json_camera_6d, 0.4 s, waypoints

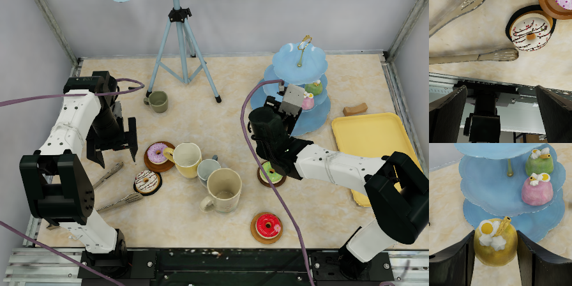R 178 -89 964, 32 -69 65, 93 35 -8, 44. L -261 47 945, 4 54 84, 98 -19 8, 79. Camera 979, -4 -49 -87
{"right": {"position": [0.178, -0.089, 0.964], "rotation": [0.177, -0.634, -0.753, 0.933, 0.353, -0.078], "gripper": 0.044}, "left": {"position": [-0.261, 0.047, 0.945], "rotation": [-0.203, -0.820, 0.535, 0.979, -0.189, 0.081], "gripper": 0.079}}

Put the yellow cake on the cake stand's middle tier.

{"right": {"position": [0.188, -0.127, 0.998], "rotation": [0.175, -0.636, -0.752, 0.943, 0.328, -0.058], "gripper": 0.042}, "left": {"position": [-0.261, 0.047, 0.945], "rotation": [-0.203, -0.821, 0.534, 0.979, -0.190, 0.081], "gripper": 0.080}}
